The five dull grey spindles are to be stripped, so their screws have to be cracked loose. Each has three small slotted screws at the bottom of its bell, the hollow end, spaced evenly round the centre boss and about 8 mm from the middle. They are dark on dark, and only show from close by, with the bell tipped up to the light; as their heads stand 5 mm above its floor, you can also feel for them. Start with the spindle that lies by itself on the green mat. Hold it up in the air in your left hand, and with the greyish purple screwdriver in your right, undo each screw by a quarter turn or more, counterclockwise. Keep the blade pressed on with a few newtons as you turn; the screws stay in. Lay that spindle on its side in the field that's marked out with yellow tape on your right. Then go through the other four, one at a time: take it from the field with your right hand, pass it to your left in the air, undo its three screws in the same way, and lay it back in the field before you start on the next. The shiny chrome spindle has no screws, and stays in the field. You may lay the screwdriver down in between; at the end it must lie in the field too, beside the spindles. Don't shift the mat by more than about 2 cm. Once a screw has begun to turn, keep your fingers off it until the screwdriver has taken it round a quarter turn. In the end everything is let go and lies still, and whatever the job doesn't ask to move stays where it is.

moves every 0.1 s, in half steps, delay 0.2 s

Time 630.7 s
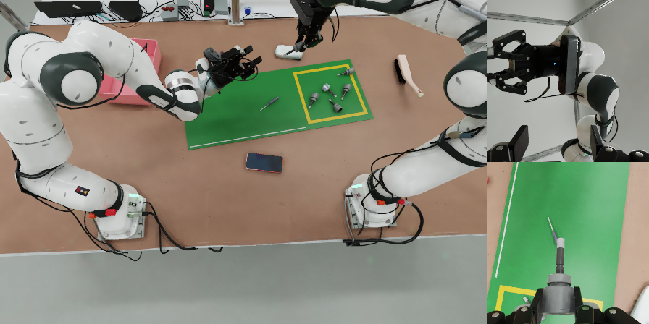C572 R556680421479597491466502594033e624590324 L516663400582446517447416489064e399609339

R449384436509520476490
R450404446509518478490
R450424456509516480490
R459450470509514482490
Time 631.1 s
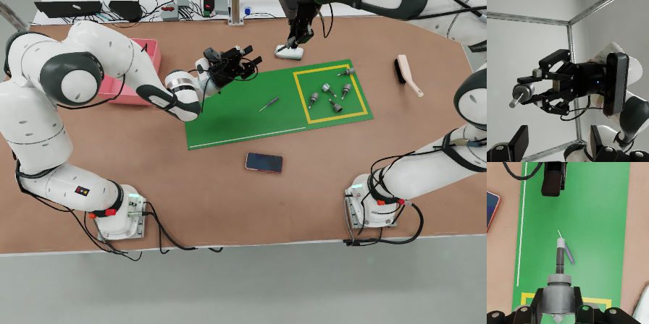C572 R544664410487599494474502596033e624589317 L516663400582446517447416489064e399609339

R461480482507510486490
R460504494506508488490
R462518502504506490490
R478516507504506490490
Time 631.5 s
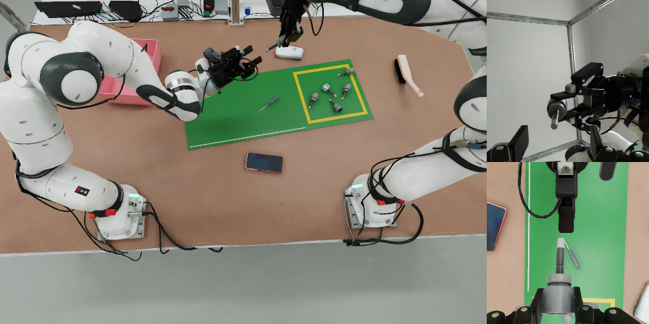C572 R534656402491600496478501598033e621589317 L516663400582446517447416489064e399609339

R480512509506506492490
R484508509506506492490
R484504509508504494490
R486502507508504494490
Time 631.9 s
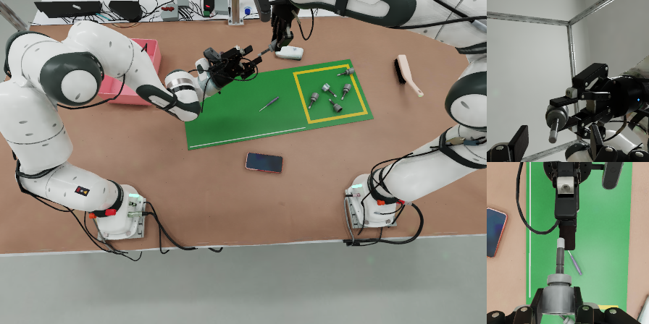C572 R530659402492600495478503598033e619590319 L516663400582446517447416489064e399609339

R486502509508504494490
R488502509508506494490
R488504509508506494490
R488504511508506494490
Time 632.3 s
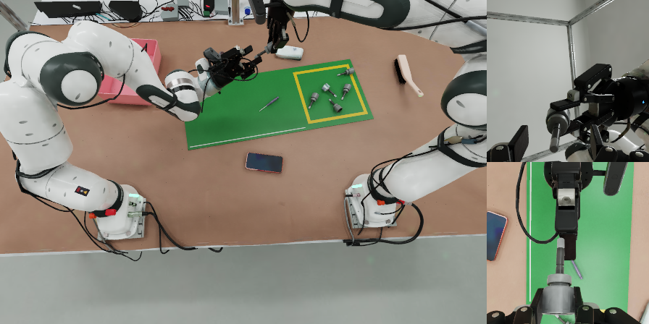C572 R527660401492600495478503597033e617591320 L516663400582446517447416489064e399609339

R494502512508506494490
R498498512508504494490
R501496514508504494490
R503496514510504494490
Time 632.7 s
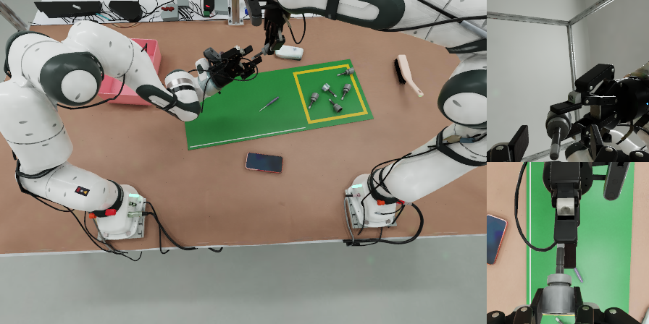C572 R525661400492600495478504598033e616591321 L516663400582446517447416489064e399609339

R505496512508504494490
R505496512508504494490
R504496508506504494490
R502496506504504496490
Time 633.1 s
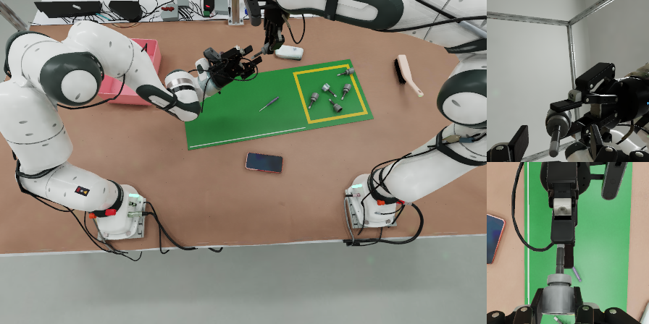C572 R525661401493600496479502598033e616592321 L516663400582446517447416489064e399609339

hold
hold
hold
hold
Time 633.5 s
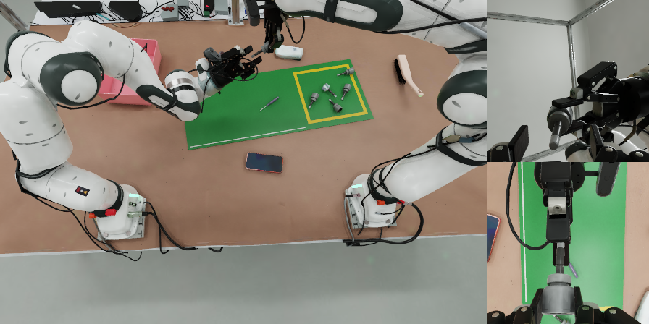C572 R525660402495600499480500598033e616592322 L516663400582446517447416489064e399609339

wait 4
R490508494
R478514491
R478514491
R472516491
R472516495
R472514497
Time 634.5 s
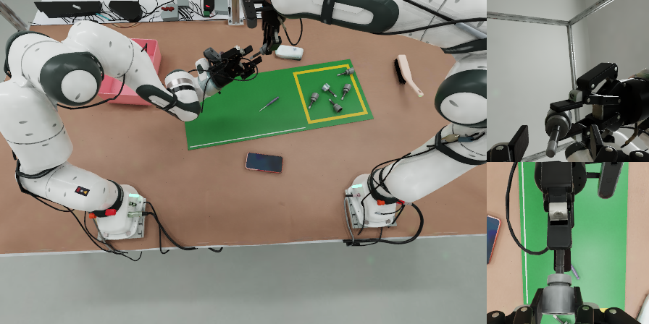C572 R523662401495600498481501598033e615592322 L516663400582446517447416489064e399609339

R478510499
R480510501
R480510501
R478510499
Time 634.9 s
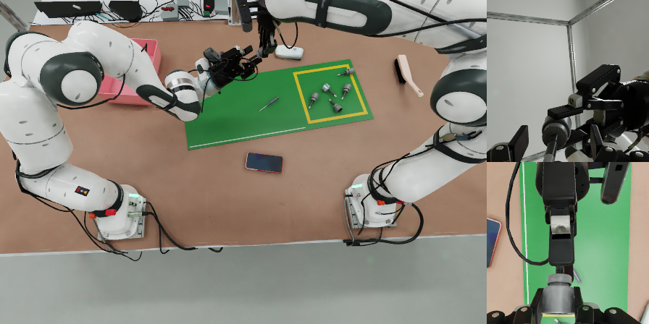C572 R520664400496600497481502598033e613593323 L516663400582446517447416489064e399609339

R476512499
R478510499
R482506501
R488504501
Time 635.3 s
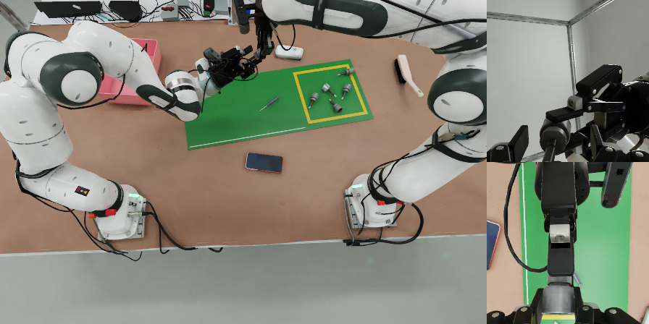C572 R518665400496600497481502598033e613594324 L516663400582446517447416489064e399609339

R490502502
R492500502
R492500502
R494500502
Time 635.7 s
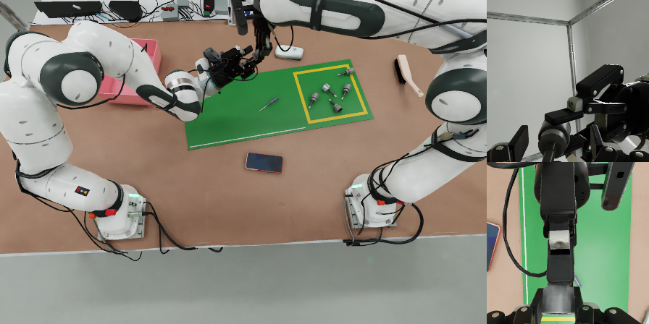C572 R517666400495600498481501598033e612594325 L516663400582446517447416489064e399609339

R496502500
hold
hold
hold
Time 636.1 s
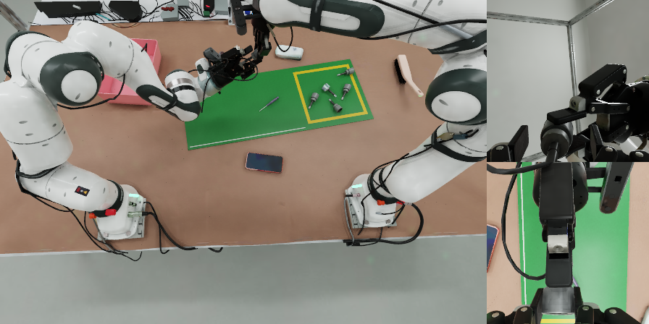C572 R516666400495600498480501598033e612594325 L516663400582446517447416489064e399609339

hold
L500500500500500500460
L500500500500500500460
L500500500500500500460
L500500500500500500460
